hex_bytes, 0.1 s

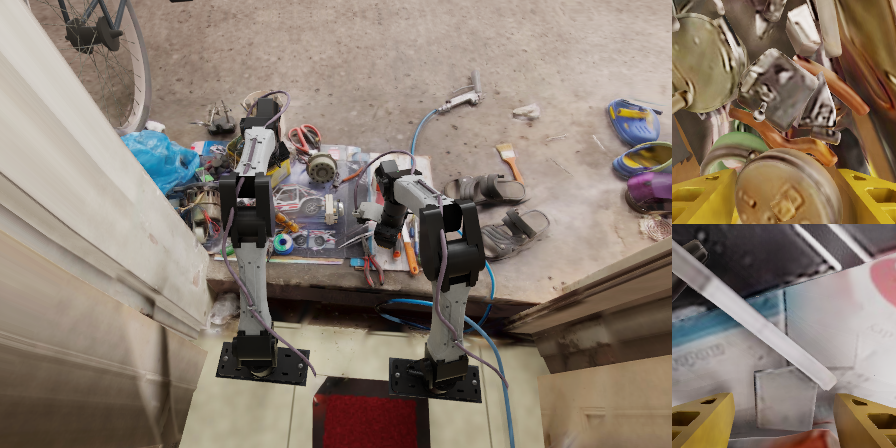R 161 912 490, 0 100 -1, 34 1 94, 49. L -183 858 701, -13 92 36, 85 -9 53, 49. Camera 924, 1 87 50, 100 -2 0

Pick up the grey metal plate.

8008097FF800800800E8C800800800800800800F20
